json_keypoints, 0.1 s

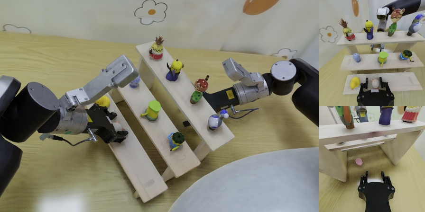R 413 -85 34, -8 87 -48, 100 9 1, 51. L 360 106 71, 30 -65 -70, -91 -42 -1, 45. Camera 4 202 701, 52 -26 -81, -15 -96 22
{"right": {"points": [422.1, -189.5, 92.4, 377.3, -88.1, 34.2, 448.4, -81.7, 34.6]}, "left": {"points": [323.3, 183.4, 155.2, 330.4, 92.2, 71.0, 389.1, 119.4, 71.4]}}

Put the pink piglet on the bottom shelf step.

{"right": {"points": [422.0, -189.7, 92.2, 377.5, -88.2, 34.1, 448.2, -81.8, 34.5]}, "left": {"points": [320.6, 188.4, 161.5, 327.0, 96.9, 77.4, 387.0, 124.7, 77.8]}}
